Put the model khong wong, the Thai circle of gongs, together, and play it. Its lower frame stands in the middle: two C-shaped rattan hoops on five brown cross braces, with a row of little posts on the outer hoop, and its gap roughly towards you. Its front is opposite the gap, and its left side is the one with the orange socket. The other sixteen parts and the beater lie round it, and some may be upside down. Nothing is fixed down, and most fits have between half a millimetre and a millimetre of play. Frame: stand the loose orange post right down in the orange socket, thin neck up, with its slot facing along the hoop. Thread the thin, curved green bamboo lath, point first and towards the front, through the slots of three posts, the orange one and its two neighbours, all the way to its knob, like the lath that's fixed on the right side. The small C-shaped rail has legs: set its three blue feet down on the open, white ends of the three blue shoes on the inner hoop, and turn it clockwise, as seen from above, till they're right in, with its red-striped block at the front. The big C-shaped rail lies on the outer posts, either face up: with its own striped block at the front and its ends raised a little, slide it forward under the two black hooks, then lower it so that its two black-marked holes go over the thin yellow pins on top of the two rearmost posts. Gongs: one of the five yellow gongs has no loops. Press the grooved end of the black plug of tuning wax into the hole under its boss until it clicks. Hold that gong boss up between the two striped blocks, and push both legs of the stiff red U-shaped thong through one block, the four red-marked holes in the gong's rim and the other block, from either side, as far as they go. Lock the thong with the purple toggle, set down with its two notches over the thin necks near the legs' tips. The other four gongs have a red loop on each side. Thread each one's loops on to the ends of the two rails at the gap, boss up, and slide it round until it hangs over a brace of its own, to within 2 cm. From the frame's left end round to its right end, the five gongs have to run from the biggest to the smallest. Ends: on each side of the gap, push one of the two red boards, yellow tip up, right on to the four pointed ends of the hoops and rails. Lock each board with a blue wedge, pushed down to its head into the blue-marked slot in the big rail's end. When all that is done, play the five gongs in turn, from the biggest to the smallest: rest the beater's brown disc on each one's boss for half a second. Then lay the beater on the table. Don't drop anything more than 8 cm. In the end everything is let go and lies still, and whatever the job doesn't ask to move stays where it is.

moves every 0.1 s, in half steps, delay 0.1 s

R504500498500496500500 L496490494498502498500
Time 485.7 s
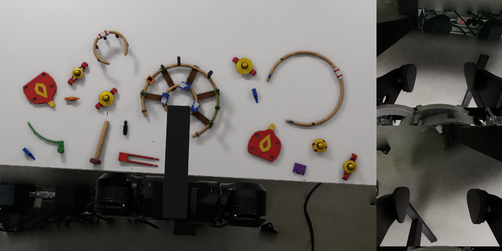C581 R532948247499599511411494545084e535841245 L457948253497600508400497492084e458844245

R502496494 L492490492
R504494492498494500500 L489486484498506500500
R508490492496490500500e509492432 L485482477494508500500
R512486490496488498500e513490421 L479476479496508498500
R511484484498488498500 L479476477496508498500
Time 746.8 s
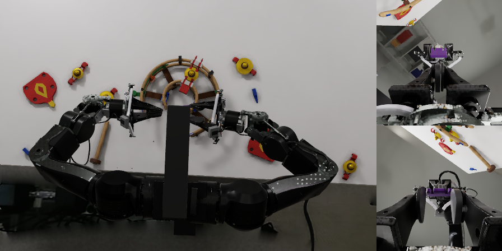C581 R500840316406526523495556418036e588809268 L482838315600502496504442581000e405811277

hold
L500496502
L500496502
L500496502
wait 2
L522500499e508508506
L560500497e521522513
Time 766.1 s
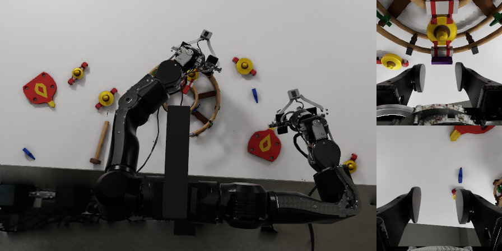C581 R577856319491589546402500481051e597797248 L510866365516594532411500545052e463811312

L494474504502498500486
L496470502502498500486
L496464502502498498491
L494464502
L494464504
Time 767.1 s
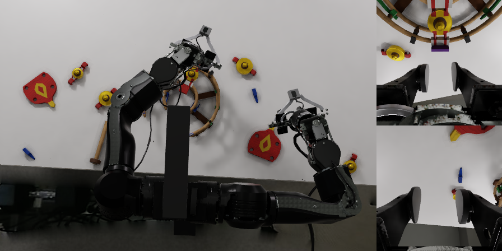C581 R577856319491589546402500481051e597797248 L509857365516593532410500544038e459808314

L498496502
L496496502
hold
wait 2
L496504498498498498500e496504498
L480514491494496492500e478516491
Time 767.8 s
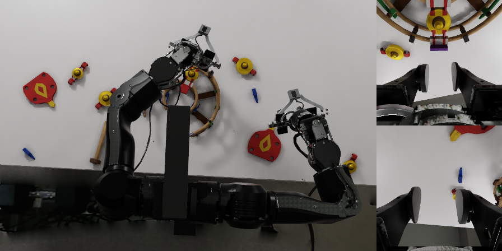C581 R577856319491589546402500481051e597797248 L509856365516593533410501543038e456809313

L455526480489492484500e449534478
L423540467485488481500e420550461
L392544460485482479500e399558442
L362540454489478478500e383556423
L338528449495476480500e372548403
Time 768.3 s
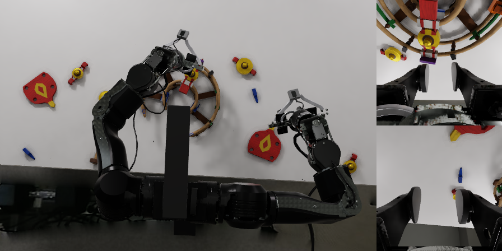C581 R577856319491589546402500481051e597797248 L492861359530591528408520533038e441817303

L317514442499476488500e367532387
L307496436506478498500e373510381
L311476432512482509500e381488379
L327458427515488517500e393466384
L353446428515496523500e408450396
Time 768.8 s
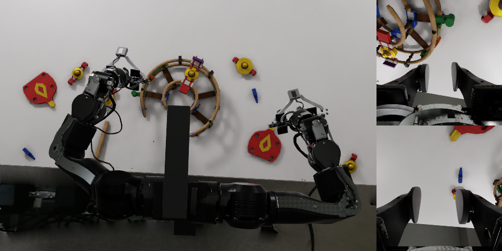C581 R577856319491589546402500481051e597797248 L451855346528587541404521520038e414819279

L381442435513504527500e424442413
L412446444511508526500e443442432
L442456456507508522500e460452452
L465476471503506514500e477468471
L485492485500504506500e489484486
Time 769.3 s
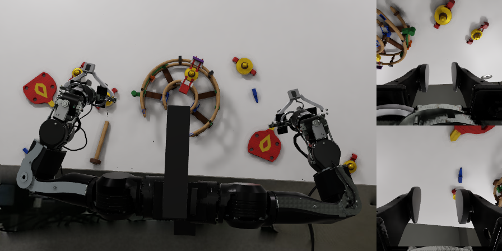C581 R577856319491589546402500481051e597797248 L431842335514586548403502525038e400809264

L496502494
L502504496
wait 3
L496532508502498500500e510518498
L493604516e532558491
L500676502e555588480
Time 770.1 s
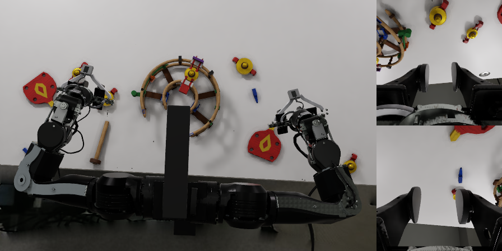C581 R577856319491589546402500481051e597797248 L429848338511584553403498525038e401810262

L519676473490500496500e555582476
L525602469488502497500e533544485
L515534485494502496500
hold
hold
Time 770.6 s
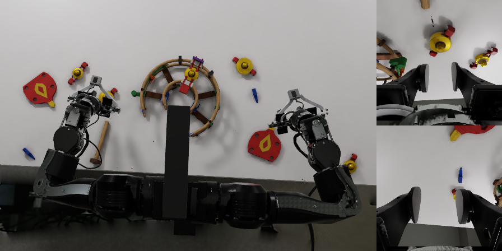C581 R577856319491589546402500481051e597797248 L432870334514587548403501526038e408821259

hold
L500512504
L500522506500502500500
L502526506
L506528504500504498500
L506524504
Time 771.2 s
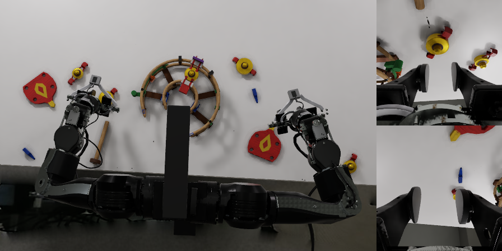C581 R577856319491589546402500481051e597797248 L431874336514586549404500527038e409822260

L504524502
L506518502498502500500
L506516502
L506516502
L506516502
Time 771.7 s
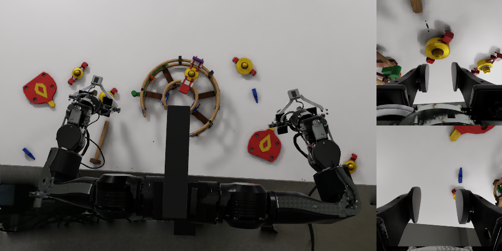C581 R577856319491589546402500481051e597797248 L431878336514587548404500527038e411824261

L506516500
L504514500
L504512500
L506512500
L506510500
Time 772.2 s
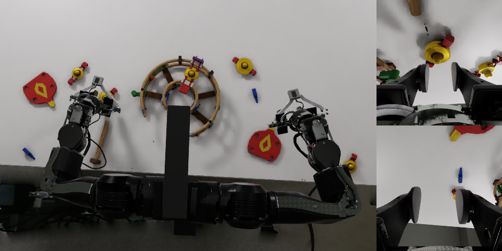C581 R577856319491589546402500481051e597797248 L431880337514587548404500527038e412825261

L506510500
L504510500
L504510500
L504508500
L506508500
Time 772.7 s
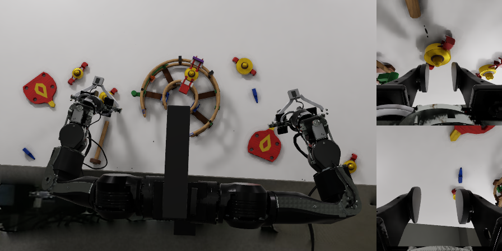C581 R577856319491589546402500481051e597797248 L431882337514587548404500527038e412825262

L504508500
L504508500
L504508500
L506508500
L506508500
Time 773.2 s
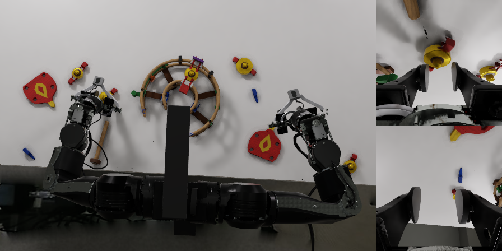C581 R577856319491589546402500481051e597797248 L431883337514587548404500527038e413826262

L506508500
L504508500
L504506500
L504504498
L506504498
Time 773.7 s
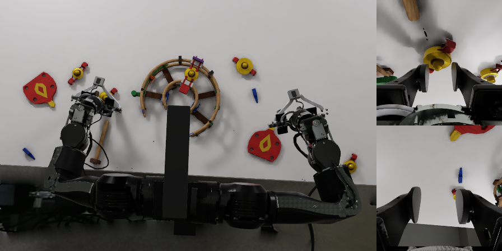C581 R577856319491589546402500481051e597797248 L431884337514587548404500527038e413826262

L504504498500502500462
L504502498500502500462
L502502498500500500476
L500502498500500500484
L500502500500500500484
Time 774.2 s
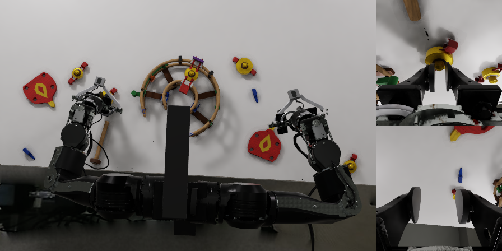C581 R577856319491589546402500481051e597797248 L431884337515586548404501528016e413826262

L500500500500500500484
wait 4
L500488498
L498476496
L496468496
L490462500
L488460503
L492466502
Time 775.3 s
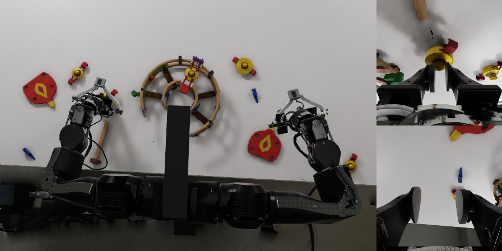C581 R577856319491589546402500481051e597797248 L432879335516587547404502529016e411824261

L490468502
L492466500
L490462500
L490460500
L490460500
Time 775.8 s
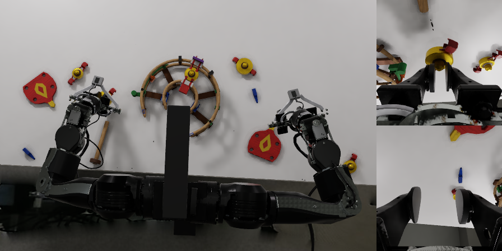C581 R577856319491589546402500481051e597797248 L432873334516587547404502529016e409822260

L492466502
L492466504
L494464504
L494460506
L494460506
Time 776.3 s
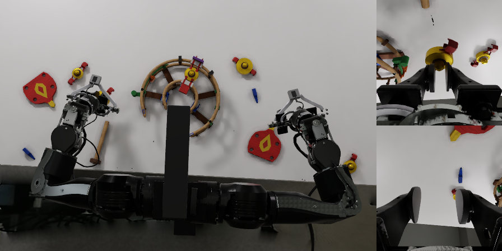C581 R577856319491589546402500481051e597797248 L432866334515587546404502529016e406819260

L494458508504498502490
L494462510506498502490
L494474510
L494484508
L494488506
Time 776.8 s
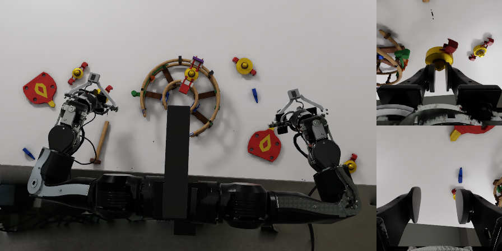C581 R577856319491589546402500481051e597797248 L431862334515587547404501528016e405817260

L496488506
L496488506
L496490506
L496492506
L498496502
L498496502
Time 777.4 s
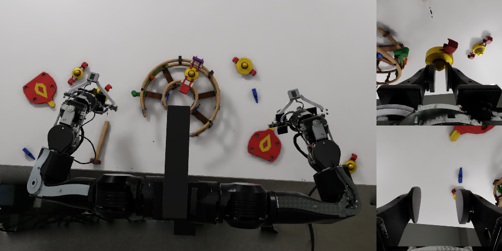C581 R577856319491589546402500481051e597797248 L431861335514587548404500528016e405817260

hold
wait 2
L530506491494504488490e508510502
L603516464483520465490e526532501
L683514432473540437490e548556500
L728496410473552419490e566572499
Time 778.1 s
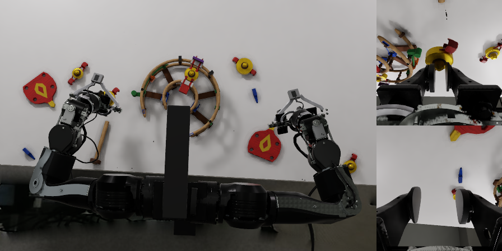C581 R577856319491589546402500481051e597797248 L447862329538585536411523538016e408821260

L706472409477550423490e570566497
L639470434486534447490e554546496
L563484471495516474490e528522497
L518496491500504492490
L504502496
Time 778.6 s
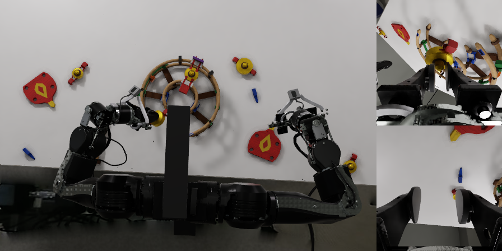C581 R577856319491589546402500481051e597797248 L475857316573567514438557553016e418830260

L502502496
L504502496
L504500498
hold
L504504498500502502490e500500502
L508514498502504510490e496496508
L510526498505506522490e491490516
L512534497509508530490e487486525
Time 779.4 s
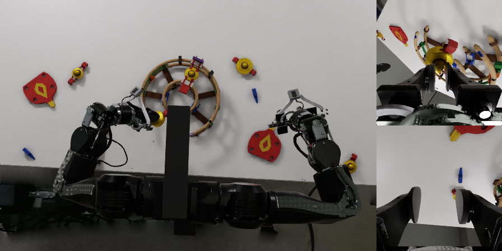C581 R577856319491589546402500481051e597797248 L477860316569571514435553554016e418830261

L508536500517510535490e483480529
L504536500524512539490e481476533
L500534500528514539490e479474533
L496526502529516535490e481472533
L494518504531516531490e481474529
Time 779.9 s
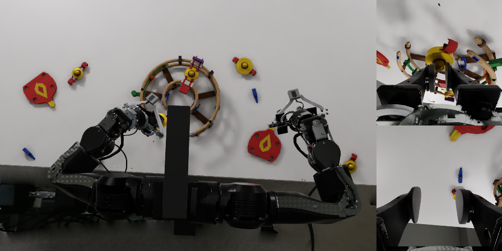C581 R577856319491589546402500481051e597797248 L478869315546585525429519567016e414825267

L492510506529514525490e485476525
L494504504523512517490e487480519
L496502504514508511490e491486512
L496500502508504506490e496492506
L498498504
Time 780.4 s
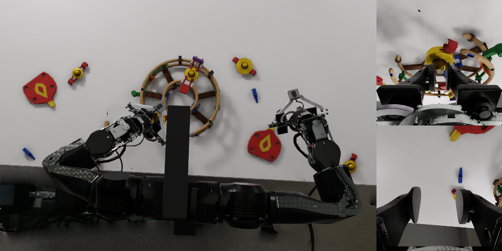C581 R577856319491589546402500481051e597797248 L477871316538586535433499575016e412822271

L496498502
L498500502
hold
hold
hold
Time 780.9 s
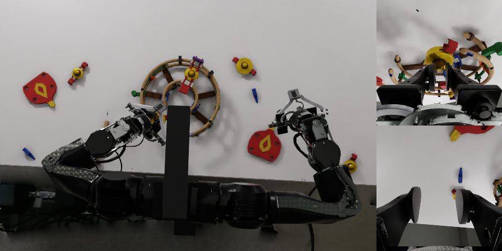C581 R577856319491589546402500481051e597797248 L477871316537586536433498575016e411821272

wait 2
L498500502
L498500504
L498500506
L498502506
L498502506
L498502504498500500490
L500500506
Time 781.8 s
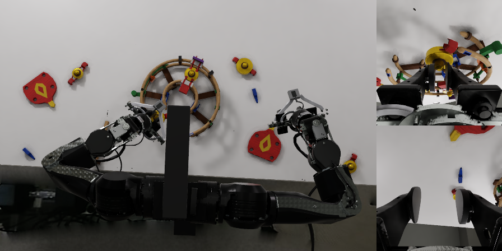C581 R577856319491589546402500481051e597797248 L477871317537586536433498574016e411821272

L500500506
L498500504
hold
hold
hold
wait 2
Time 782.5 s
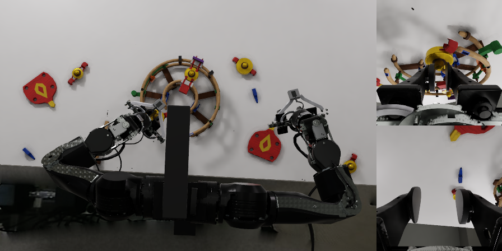C581 R577856319491589546402500481051e597797248 L476871318537586536433498574016e411821273

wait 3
L500500506500498498490
L498500510
L499500516
L499498518500498498490
L499496518
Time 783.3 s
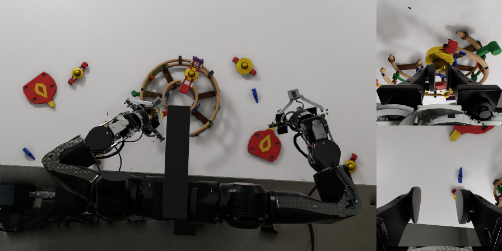C581 R577856319491589546402500481051e597797248 L476871320537586535432499574016e412821273

L497498518
L497498516
L495498518
L495498522
L495498522506498500490
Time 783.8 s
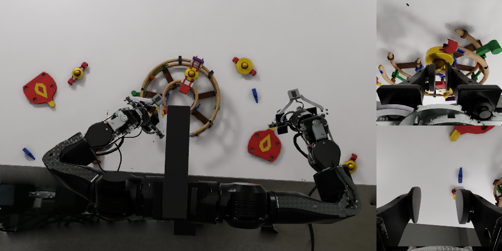C581 R577856319491589546402500481051e597797248 L476871321538587532433502575016e412821275

L493496522506496500490
L497498514
L496500510
L497500512
L497500512
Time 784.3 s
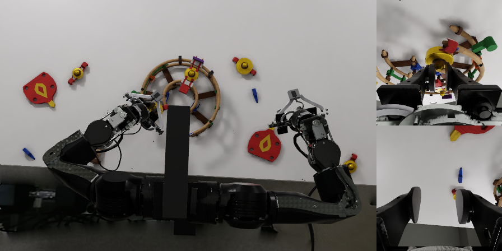C581 R577856319491589546402500481051e597797248 L475870324538586534433501574016e412821276

L495500512
L495500514
L495500516
L493500518
L493500518504496502490
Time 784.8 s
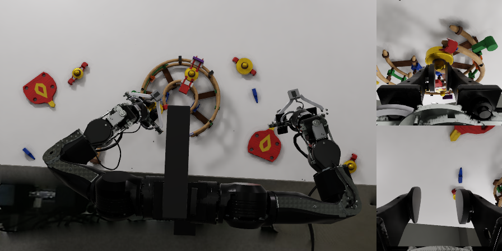C581 R577856319491589546402500481051e597797248 L475870324539586533434502575016e412821276

L493500520506496502490
L493500522506496502490
L493500522506494502490
L491500522506494502490
L491500522506494502490
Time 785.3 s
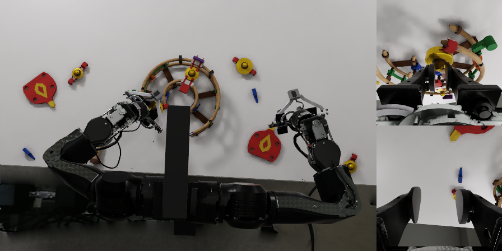C581 R577856319491589546402500481051e597797248 L475870325539586532434502575016e413820277

L491500522506494502490
L491500522504494502490
L491500520504494502490
L491500520506494502490
L491500518506494502490
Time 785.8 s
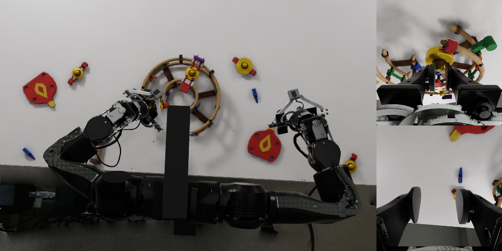C581 R577856319491589546402500481051e597797248 L475870326540586532435502576016e413820277

L491500518506494504490
L491500518506494504490
L491500518506494502490
L491500516506494502490
L491500516506494502490
L491500516506494502490
L491500516506494502490
L491500518506494502490
L491500516506494502490
L491500516506494502490
L492502508506494502490
L494502500506496504490
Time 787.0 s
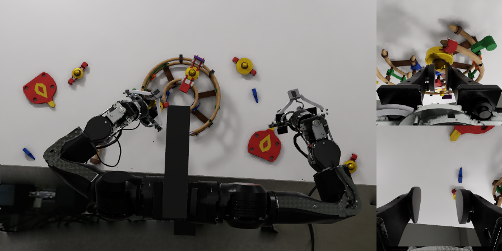C581 R577856319491589546402500481051e597797248 L475870326539586532435501576016e413821277

L496502496504496504490
L498504490
L499506484
L501504478
L503504480
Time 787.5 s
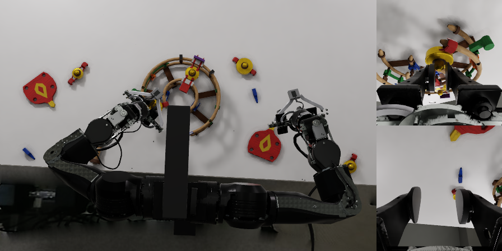C581 R577856319491589546402500481051e597797248 L475870326537585536433498574016e413821276

L503504480
L501504482
L501502482
L501504484
L499504486
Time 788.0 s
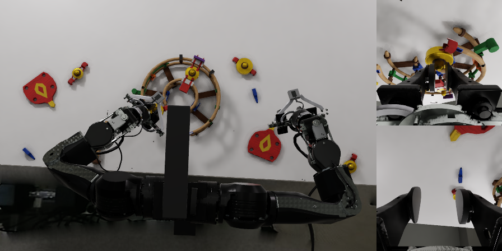C581 R577856319491589546402500481051e597797248 L476870323538585536433499574016e412821275

L499504486
L499502488
L499502488
L499504488
L497504488
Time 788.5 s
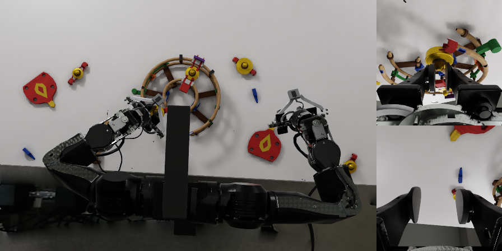C581 R577856319491589546402500481051e597797248 L476870321538585536433499574016e412821274

L497504488
L497504488
L499504488
L499504488
L499504488
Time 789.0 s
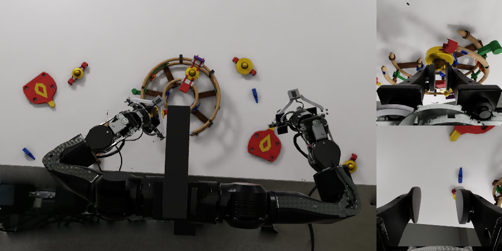C581 R577856319491589546402500481051e597797248 L476870320538585536433499574016e412821273

L499504488
L499502488
L497502488
L498504490
L498504492
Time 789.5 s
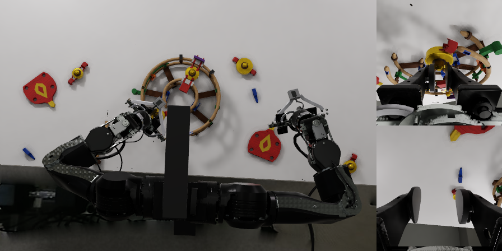C581 R577856319491589546402500481051e597797248 L477870319538585536433499574016e412821273

L498504494
L498502494
L498502494
L498502496
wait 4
L502500502
L502498504
L502498506500502500490
L500498506
L500498508500502498490
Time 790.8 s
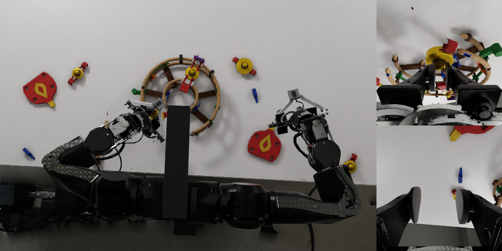C581 R577856319491589546402500481051e597797248 L476870319537586535433498574016e412821273

L500498506
L500496508
L500496508
L500496508
L500498506
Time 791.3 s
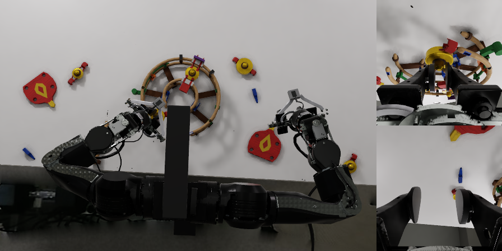C581 R577856319491589546402500481051e597797248 L477870319538586534434499575016e412821273

L500498504
L500498504
L500498504
L500498504
hold
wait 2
